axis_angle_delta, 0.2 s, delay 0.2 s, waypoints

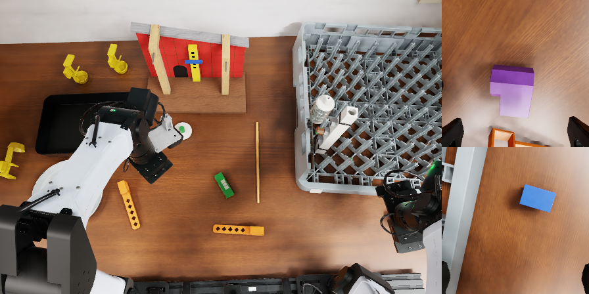R 157 -375 91, 13 -20 -97, -98 -17 -9, 95. L 309 196 82, 4 3 -100, -73 -69 -5, 76. Camera 70 27 792, 36 -1 -93, -4 -100 0

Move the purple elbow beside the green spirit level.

right position: 0.0 -1.8 0.7; rotation: 0.01 0.21 -0.98 7.0
left position: 1.1 -0.2 0.0; rotation: 0.54 0.57 -0.62 4.9; gripper: 7.5
